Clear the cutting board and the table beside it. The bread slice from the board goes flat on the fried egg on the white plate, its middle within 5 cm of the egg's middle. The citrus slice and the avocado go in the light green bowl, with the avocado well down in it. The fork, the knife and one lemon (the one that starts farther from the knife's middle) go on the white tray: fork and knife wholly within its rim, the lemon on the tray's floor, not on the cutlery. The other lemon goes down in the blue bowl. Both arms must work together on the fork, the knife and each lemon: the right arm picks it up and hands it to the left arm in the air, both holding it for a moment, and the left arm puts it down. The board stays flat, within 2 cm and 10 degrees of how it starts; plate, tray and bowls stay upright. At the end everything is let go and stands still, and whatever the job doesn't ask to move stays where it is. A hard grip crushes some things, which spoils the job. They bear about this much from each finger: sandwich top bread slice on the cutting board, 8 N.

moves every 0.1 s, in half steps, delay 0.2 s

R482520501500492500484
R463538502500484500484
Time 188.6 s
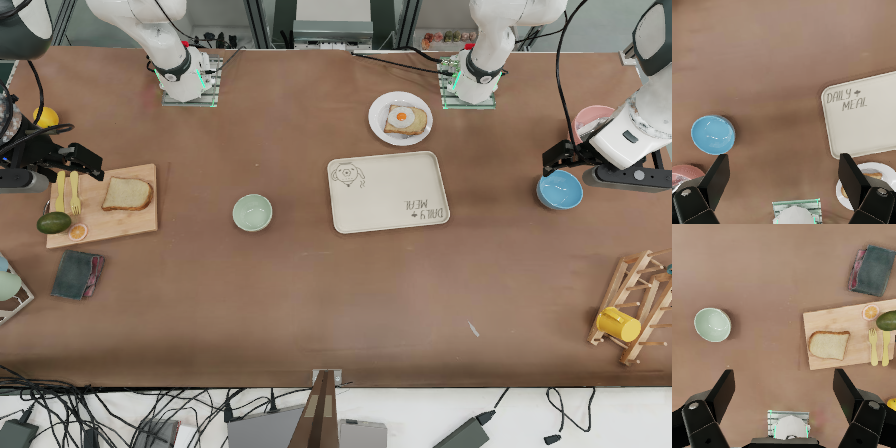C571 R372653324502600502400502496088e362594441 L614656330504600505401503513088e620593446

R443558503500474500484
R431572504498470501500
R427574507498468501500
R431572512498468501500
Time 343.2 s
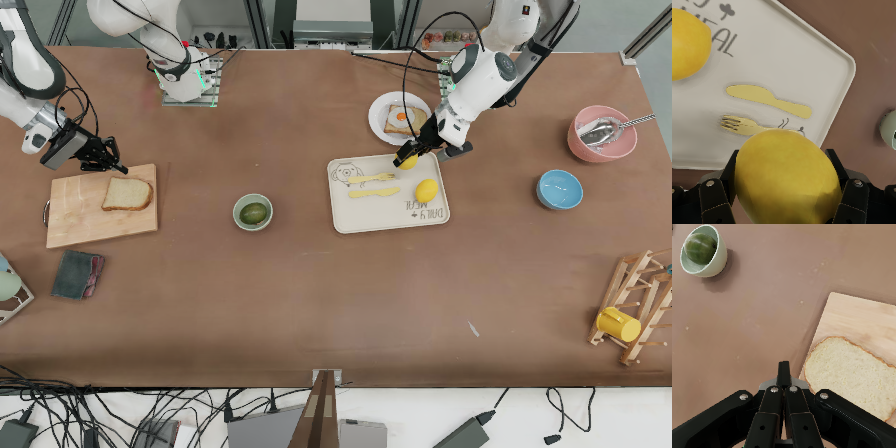C571 R345722364551584479422535449000e331595471 L547721373454587483426452453069e634593450

R437512488511514526500e532490473 L539458461498494501490
R434510485511514526500 L541454460496492501490
R431508483513516526500 L544450461497494503490
R424506479514520527500 L554448461499492502490
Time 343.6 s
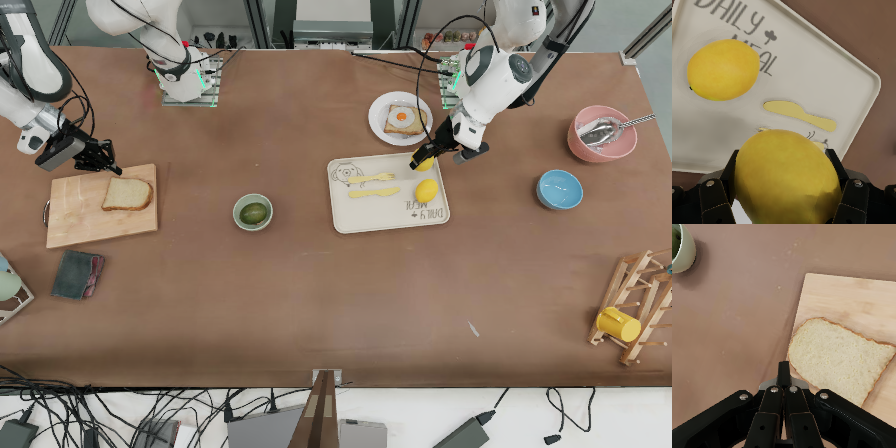C571 R339725365542589481414532460000e336593469 L559724373460590485425458450069e637592455

R432504479511514524500 L537444459497494505490
R428506480511514526500 L539438459496494507490
R426506478512516528500 L539436459496494507490
R420506478514518529500 L549436460496494507490
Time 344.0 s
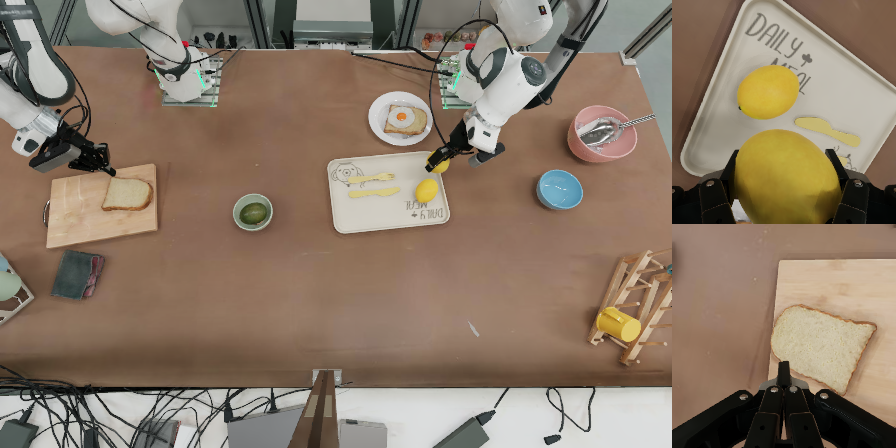C571 R333727365534593483409528471000e339592465 L572726373466593487423465446069e639592459

R432502479511514526500 L532434458494494510490
R430504477511514526500 L538432457494494510490
R430506477514516527500 L543432458494494508490
R423506477514518529500 L557434456493494506490
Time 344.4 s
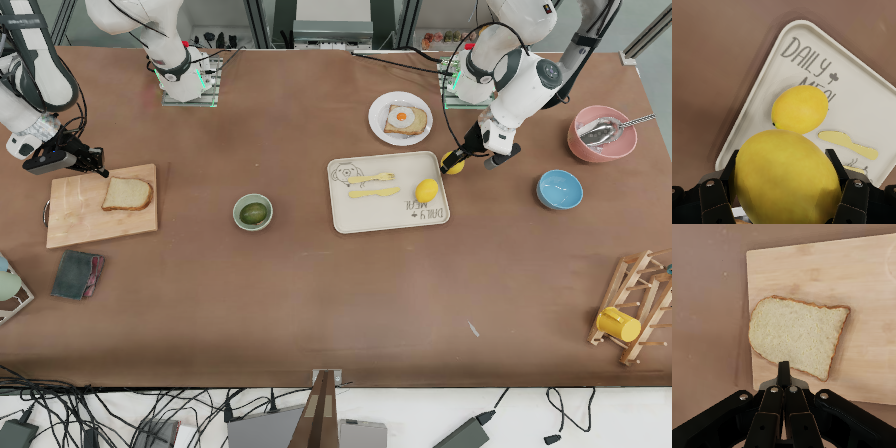C571 R326729365525596487404523483000e344592460 L583727373470595489424469443069e641592462

R434504476511512526500 L540434454491494506490
R436504476511512526500 L543434453491494506490
R438506475514514527500 L549436452491494505490
R434508476514518529500 L561438451493494504490
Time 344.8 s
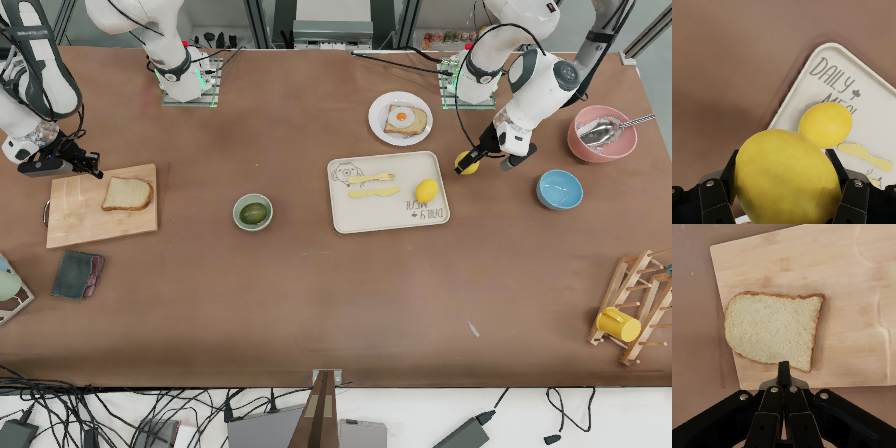C571 R321731365517598492402516494000e348592455 L594727373474596491424474441069e644592466

R442504476511514526500 L548436448491494505490
R443510474508508523500 L554436446491494505490
R443516474507504519500 L561436442490496503490
R441520472505504517500e563526417 L575436441492496502490
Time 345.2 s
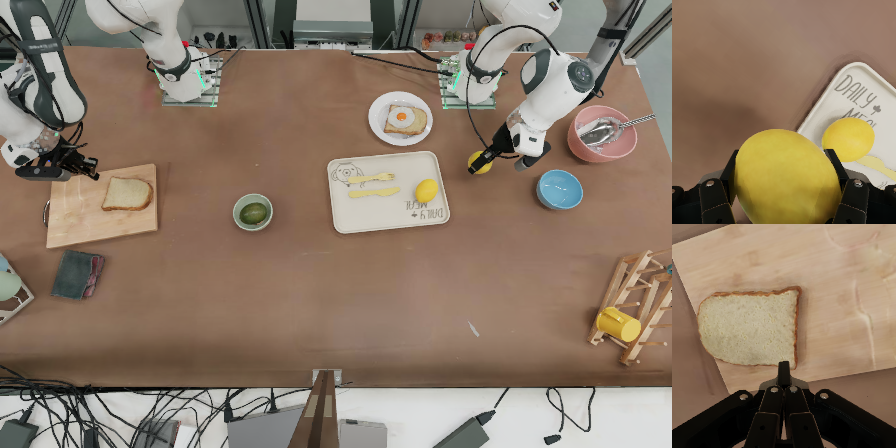C571 R316734366508600497400509505000e353592448 L604728374477597493425478438069e646593468

R449516470502502514500e557524427 L560436438490496503490
R454524469499498513500 L566438439490496503490
R460530465499494511500 L573440439490496501490
R466538466496492509500 L585442440491498498490
